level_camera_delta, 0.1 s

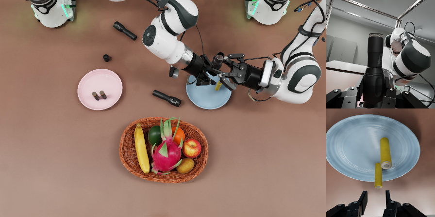R 190 944 459, 70 71 -11, 16 -1 99, 36. L 167 776 431, -94 -26 24, 29 -18 94, 38. Camera 1050, -2 94 33, 100 2 0

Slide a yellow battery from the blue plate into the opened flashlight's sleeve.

R501499501500501500501 L500500500500500500462
